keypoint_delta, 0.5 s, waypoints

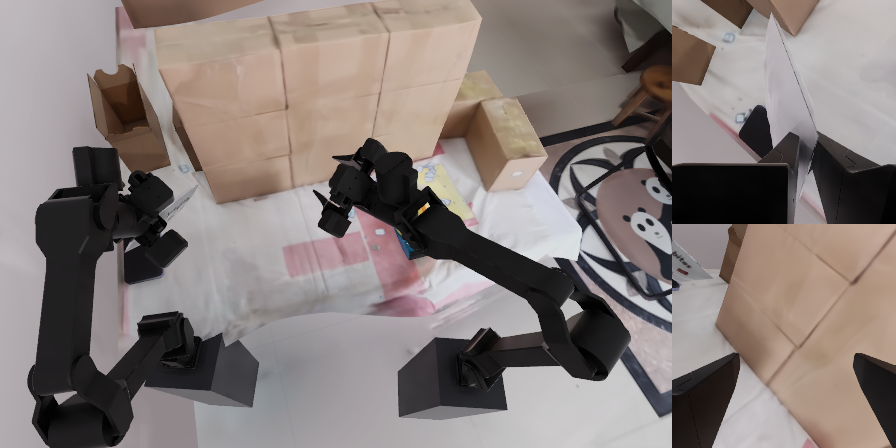R -2 579 443, -69 31 65, 49 -45 74, 72. L -340 620 361, -7 86 50, 73 39 -57, 5. Camera 845, 2 87 50, 100 -2 0

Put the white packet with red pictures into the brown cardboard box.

R442545446491498462438490450 L524494516529508474559512482
